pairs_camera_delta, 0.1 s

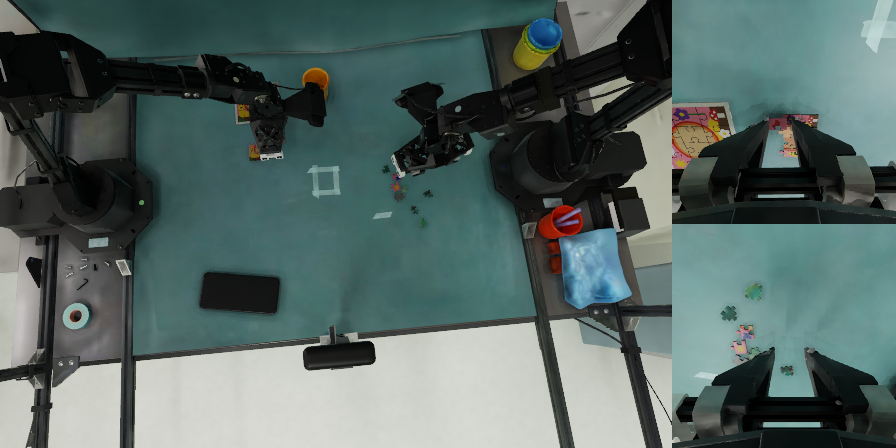R 187 -120 865, 1 22 98, 94 -33 6, 29. L -141 -192 907, -1 22 97, 12 97 -22, 23. Camera 861, -1 -21 -98

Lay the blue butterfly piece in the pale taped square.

R: position x=+0 y=+0 z=+0 rotation rx=+0.0 ry=+0.0 rz=-0.1 grip=+1 | L: position x=+0 y=-5 z=+1 rotation rx=+0.6 ry=+0.7 rz=-1.2 grip=-4
